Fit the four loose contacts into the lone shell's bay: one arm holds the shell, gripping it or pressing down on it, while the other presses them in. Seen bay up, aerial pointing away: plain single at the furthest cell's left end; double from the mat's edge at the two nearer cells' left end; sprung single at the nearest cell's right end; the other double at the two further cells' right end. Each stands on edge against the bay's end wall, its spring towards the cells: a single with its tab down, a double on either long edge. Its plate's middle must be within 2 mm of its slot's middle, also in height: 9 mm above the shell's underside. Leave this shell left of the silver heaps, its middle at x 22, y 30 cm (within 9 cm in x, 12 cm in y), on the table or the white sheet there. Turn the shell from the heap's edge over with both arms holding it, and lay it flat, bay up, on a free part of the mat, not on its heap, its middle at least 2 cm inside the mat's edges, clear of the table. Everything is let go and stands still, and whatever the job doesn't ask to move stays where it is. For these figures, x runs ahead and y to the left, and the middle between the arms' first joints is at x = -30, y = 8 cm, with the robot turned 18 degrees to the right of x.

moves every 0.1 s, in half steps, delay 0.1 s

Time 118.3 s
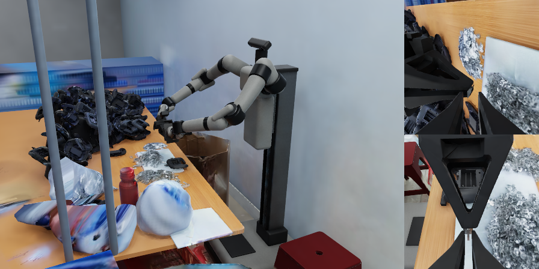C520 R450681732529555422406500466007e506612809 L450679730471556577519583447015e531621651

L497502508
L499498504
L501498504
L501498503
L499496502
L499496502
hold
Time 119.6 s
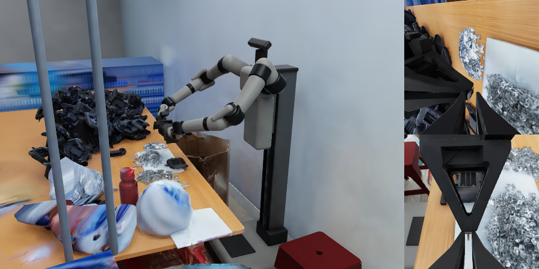C520 R450681732529555422406500466007e506612809 L450680730470556578519583447010e531622652

L500500500500500500495
hold
hold
hold
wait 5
R500500500500500500510
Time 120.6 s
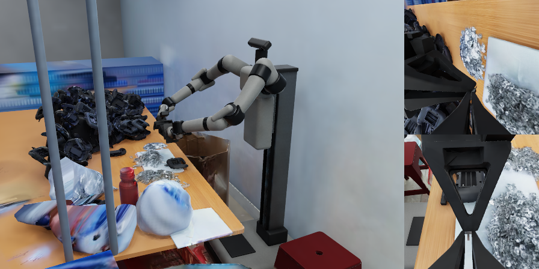C520 R450681732529555422406500466007e506612809 L450679731470555578518583448001e531622652

R500500500500500500510
R500500500500500500508
hold
hold
hold
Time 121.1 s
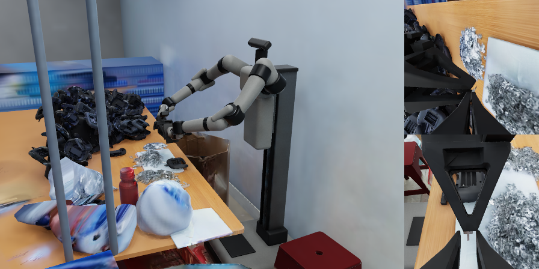C520 R450681732529555422406500466016e506612809 L450679731470555578518583448001e531621652

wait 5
R496490511 L507490481
R491478524 L513480464
R503490499501500503496 L518494443487500495500
R513506462 L519510435474502491500
R528516434500500500494 L519516435468502489500
R531524430 L518516436468502489500
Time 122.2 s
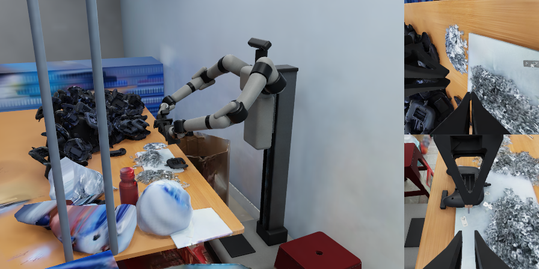C520 R451679729528555421406499466011e507611809 L453680720473565571523576439001e534617647

R517516457 L512510460479502494500
R517514459 L513510458480502495500
R521520448 L519518447474502491500
R521516454 L514512456479500493500
R519516452498500499492 L510510453479500493500
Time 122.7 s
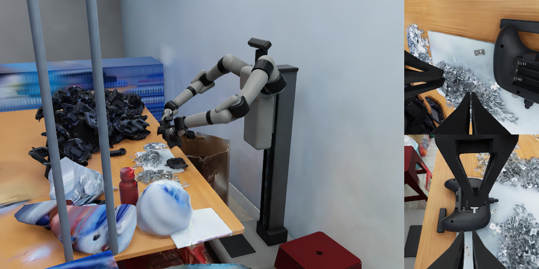C520 R457683716528555421406500466008e505615806 L457684707479581555528559424001e535610644

R516522455500502500492 L516518448474502491500
R517520464 L513512458479502493500
R516528472 L506512464485500495500
R509534482 L510516467487500495500
R508536484 L511518468487500495500
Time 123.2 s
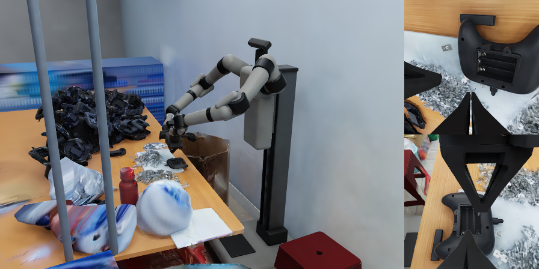C520 R460686707528553420406499466000e504619802 L459688698484590541530544416001e535606643

R507528492 L508510477491500497500
R505524493 L503510484
R504524495 L504512489
R504524495 L505514491
R504522495 L503512497
